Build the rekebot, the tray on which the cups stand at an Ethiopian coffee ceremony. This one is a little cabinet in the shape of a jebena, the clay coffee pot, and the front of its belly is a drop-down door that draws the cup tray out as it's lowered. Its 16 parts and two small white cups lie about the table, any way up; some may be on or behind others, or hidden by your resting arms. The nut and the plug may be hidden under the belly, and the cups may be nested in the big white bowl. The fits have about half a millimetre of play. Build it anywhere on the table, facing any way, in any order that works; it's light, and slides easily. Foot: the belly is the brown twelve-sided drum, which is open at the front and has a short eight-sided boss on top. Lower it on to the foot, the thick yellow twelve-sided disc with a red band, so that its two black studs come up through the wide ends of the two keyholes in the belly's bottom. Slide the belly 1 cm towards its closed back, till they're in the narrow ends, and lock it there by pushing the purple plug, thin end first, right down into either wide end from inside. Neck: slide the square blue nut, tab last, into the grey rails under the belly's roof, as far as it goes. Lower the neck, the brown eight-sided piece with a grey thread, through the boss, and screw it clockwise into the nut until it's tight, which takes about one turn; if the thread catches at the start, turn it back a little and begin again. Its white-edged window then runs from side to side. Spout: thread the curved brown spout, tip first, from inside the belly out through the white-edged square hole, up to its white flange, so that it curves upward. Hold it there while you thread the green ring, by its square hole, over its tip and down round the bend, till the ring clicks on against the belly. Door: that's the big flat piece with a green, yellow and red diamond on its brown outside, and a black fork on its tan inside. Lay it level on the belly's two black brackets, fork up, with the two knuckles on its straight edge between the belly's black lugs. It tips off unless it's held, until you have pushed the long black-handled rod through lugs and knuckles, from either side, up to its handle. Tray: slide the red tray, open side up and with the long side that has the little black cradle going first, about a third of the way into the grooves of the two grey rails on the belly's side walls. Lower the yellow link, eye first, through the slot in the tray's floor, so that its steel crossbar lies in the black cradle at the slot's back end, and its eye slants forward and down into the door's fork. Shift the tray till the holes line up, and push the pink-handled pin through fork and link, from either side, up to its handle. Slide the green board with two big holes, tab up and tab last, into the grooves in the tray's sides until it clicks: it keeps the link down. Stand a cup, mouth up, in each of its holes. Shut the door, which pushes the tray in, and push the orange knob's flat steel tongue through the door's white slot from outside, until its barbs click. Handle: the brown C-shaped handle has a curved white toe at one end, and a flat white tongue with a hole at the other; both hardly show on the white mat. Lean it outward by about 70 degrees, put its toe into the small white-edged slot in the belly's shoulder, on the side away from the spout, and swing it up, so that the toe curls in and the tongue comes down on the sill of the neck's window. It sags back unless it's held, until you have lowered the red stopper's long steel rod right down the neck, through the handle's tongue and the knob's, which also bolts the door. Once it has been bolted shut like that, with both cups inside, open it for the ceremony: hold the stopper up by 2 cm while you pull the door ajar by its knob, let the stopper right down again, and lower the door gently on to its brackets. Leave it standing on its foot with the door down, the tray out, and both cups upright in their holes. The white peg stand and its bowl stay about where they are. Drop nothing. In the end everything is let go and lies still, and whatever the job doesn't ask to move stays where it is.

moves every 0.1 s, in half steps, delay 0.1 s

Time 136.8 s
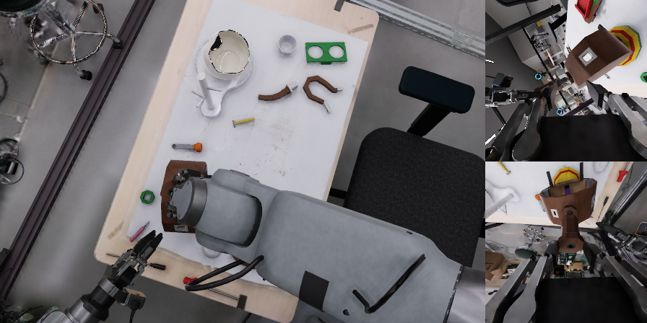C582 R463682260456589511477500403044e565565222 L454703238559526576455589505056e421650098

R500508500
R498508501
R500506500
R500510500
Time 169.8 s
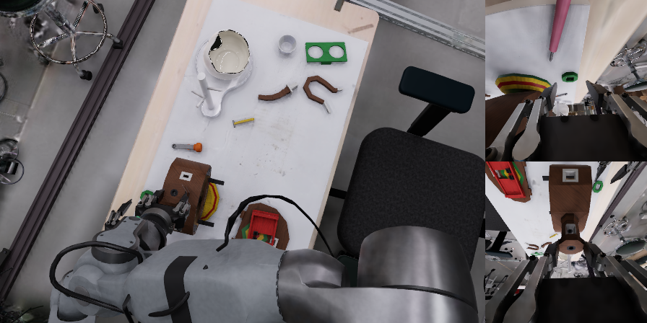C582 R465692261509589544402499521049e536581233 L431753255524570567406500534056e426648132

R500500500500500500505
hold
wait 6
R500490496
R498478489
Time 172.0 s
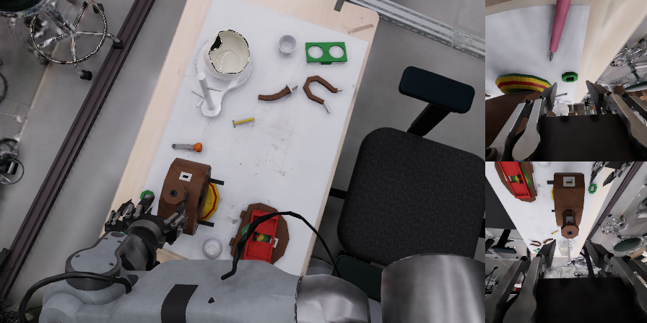C582 R464677256509589544402499521054e540576228 L431753255524570567406500534056e426648132

R499470498500500500473
R499468498500500500491e505486481
R500468500e505486481
R502468503
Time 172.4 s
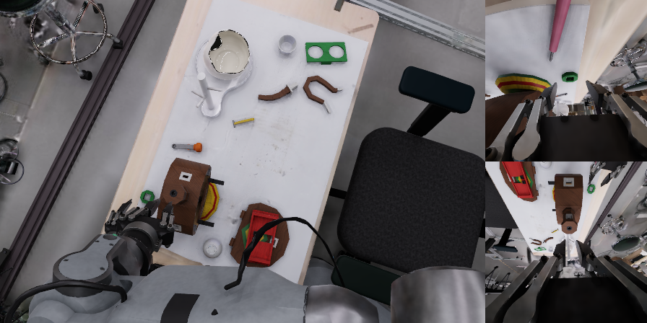C582 R464671256509589544402499521022e541574225 L431753255524570567406500534056e426648132

R501478502
R500488500
hold
hold
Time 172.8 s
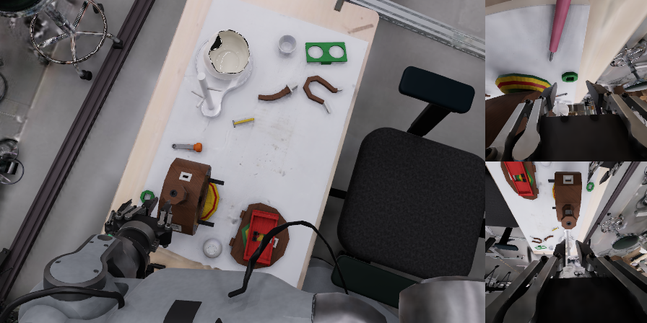C582 R464668256509589544402499522022e542573225 L431753255524570567406500534056e426648132

hold
R523538530485514498500e502516529
R578624593452546499500e512558593
R633696646433574498500e527596640
R632672628449566496500e528590614
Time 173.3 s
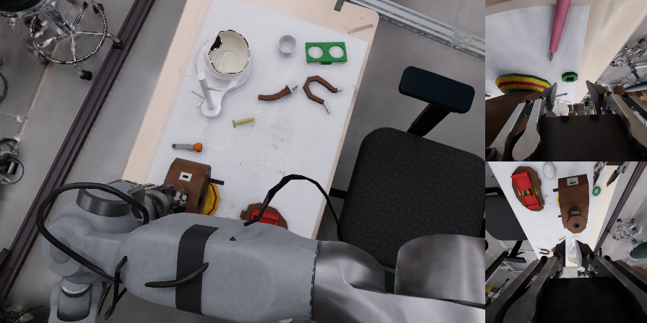C582 R473683266515597520409506540022e543578233 L431753255524570567406500534056e426648132

R570584561479530496500e512546551
R513516513
R496498500
hold
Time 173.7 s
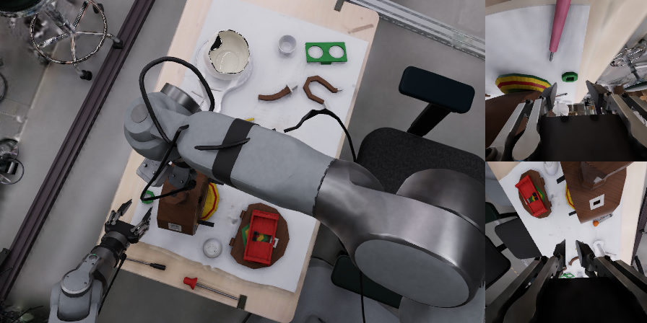C582 R486699278519598500419516557022e546589246 L431753255524570567406500534056e426648132

hold
R497516502495502503500e503510510
R491556508481510514500e513538537
R492608521464522529500e530576568
R500644547455534541500e548610586
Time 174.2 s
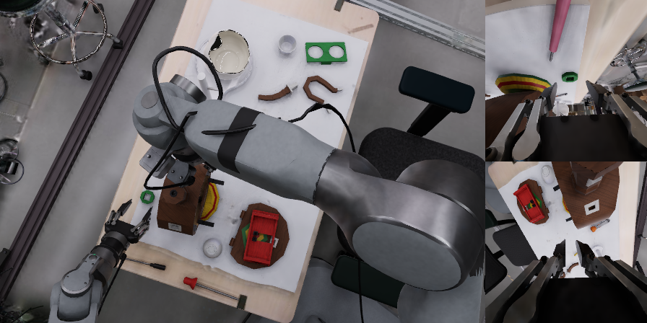C582 R483706278510599490420514558022e548594251 L431753255524570567406500534056e426648132

R517662578456548548500e565632587
R544662611465560550500e581640575
R580652639479566546500e591632557
R609630649491564536500e592612535
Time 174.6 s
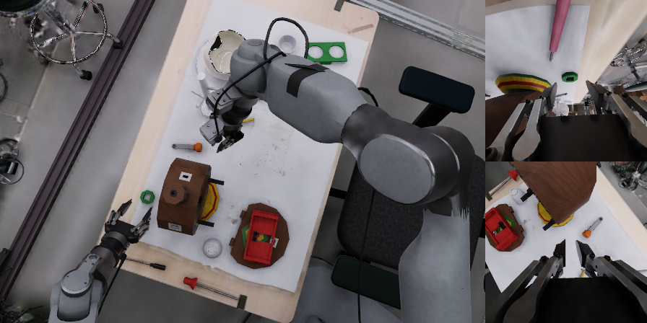C582 R485736294465588467441507580022e561618266 L431753255524570567406500534056e426648132

R614598630500552523500e577584519
R584558585503532512500e549550508
R537522534502512503500e520518502
R509506506
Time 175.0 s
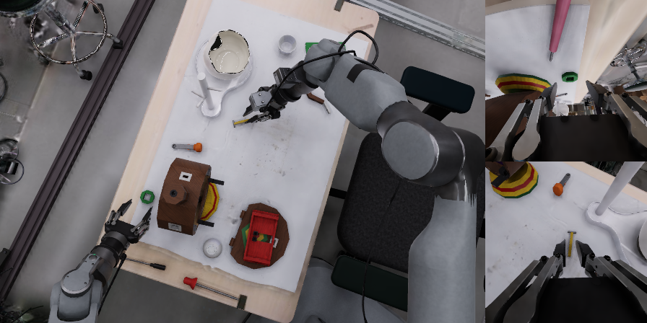C582 R503753316443580480468500595022e575634271 L431753255524570567406500534056e426648132

hold
hold
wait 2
R497504499499506498500
R495508499501512497500
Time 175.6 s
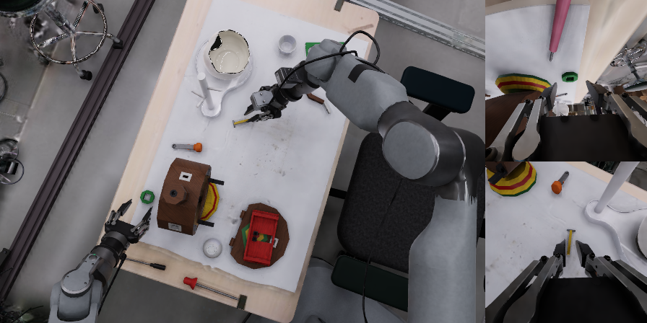C582 R503753317443580481469500595022e576634271 L431753255524570567406500534056e426648132

R494510494501514495500
R495512491501512495500
R495506491499506498500
R498506492499504498500
